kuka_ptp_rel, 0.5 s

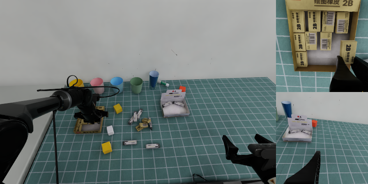R joints -5 1 0 -1 23 -7, 177 -318 177, 93 -10 -35, -5 -99 15, 100. L joints -11 101 -59 3 44 -15, 328 241 53, 10 -2 -99, 1 -100 2, 22. Camera 25 49 603, 66 -3 -75, -3 -100 1

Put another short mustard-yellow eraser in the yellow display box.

L: PTP_REL {A1 -0.04, A2 0.00, A3 -0.08, A4 -0.05, A5 0.18, A6 0.03}
L: GRIP(14.8)
